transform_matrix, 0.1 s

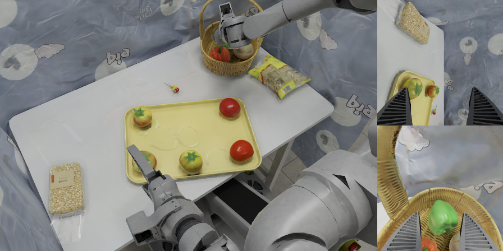R 749 -333 102, 65 -44 -62, -40 -89 21, 85. L 361 248 185, 93 -3 -38, 38 0 93, 119. Camera -46 379 906, 50 -34 -80, -56 -83 0
right matrix: 0.646 -0.403 0.648 0.749 -0.110 -0.890 -0.443 -0.333 0.755 0.215 -0.619 0.102; gripper: 0.085
left matrix: 0.025 0.377 0.926 0.361 1.000 -0.005 -0.025 0.248 -0.005 0.926 -0.377 0.185; gripper: 0.119

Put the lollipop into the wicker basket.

right matrix: 0.687 -0.354 0.635 0.731 -0.108 -0.913 -0.393 -0.309 0.719 0.201 -0.665 0.119; gripper: 0.076
